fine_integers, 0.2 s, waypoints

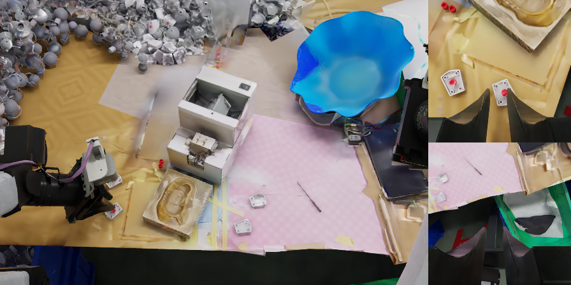R 280 -271 316, 48 1 -88, -1 -100 -1, 19. L 224 189 39, 44 -65 -61, -84 -55 -2, 20. Camera -63 -99 802, 52 14 -84, 26 -97 0
28045,-27089,31562,-30340,159,-7830,1901,22351,18907,3898,22045,-12048,10927,1950

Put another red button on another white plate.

28019,-27140,31621,-30373,133,-7881,1980,24314,17359,6398,22827,-10835,11365,1970
